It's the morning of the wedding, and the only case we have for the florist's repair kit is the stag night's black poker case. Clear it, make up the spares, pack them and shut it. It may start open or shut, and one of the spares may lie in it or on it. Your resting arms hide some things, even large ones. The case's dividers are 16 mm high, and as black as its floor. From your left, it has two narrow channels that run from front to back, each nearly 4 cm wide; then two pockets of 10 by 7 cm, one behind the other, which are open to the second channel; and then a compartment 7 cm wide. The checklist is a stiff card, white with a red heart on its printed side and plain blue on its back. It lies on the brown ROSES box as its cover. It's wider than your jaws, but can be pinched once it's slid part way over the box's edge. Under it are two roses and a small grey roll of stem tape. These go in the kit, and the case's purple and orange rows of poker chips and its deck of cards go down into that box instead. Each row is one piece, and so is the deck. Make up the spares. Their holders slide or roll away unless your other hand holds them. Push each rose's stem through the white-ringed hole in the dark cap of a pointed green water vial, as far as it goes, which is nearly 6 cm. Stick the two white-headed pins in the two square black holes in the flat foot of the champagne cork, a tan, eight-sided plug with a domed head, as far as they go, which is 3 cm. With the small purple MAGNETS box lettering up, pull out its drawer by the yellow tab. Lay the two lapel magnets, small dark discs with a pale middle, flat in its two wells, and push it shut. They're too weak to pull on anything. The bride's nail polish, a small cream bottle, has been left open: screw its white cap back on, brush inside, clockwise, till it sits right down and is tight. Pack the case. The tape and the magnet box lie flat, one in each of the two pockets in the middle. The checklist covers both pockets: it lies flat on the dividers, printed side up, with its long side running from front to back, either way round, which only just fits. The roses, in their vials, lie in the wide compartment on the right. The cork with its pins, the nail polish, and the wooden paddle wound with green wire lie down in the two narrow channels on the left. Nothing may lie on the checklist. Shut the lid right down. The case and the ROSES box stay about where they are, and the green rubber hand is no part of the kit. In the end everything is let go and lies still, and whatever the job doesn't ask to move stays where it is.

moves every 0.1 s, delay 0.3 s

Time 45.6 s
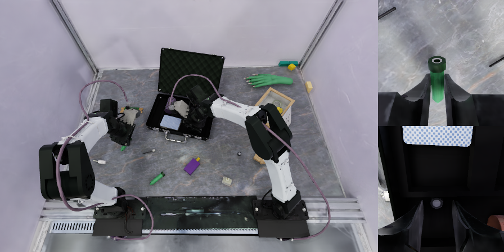C560 R491713369453587513527500596024 L419708351516595528589499455016

R500499500500500500486
R500499500500500500486
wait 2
R500494501
R500489500
R500475500
R500461501
R499454502
R500453501
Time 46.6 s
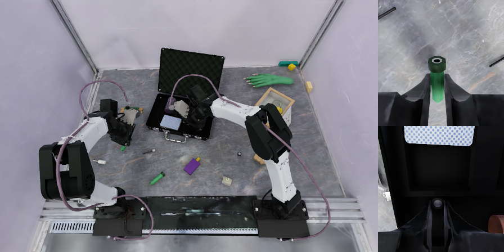C560 R491713369454588512527501596015 L419708351516595528589499455016

R511463496501498501490
R521472492501497501490
R535477489502495501490
R545481487502492501490
R551483489503491501490
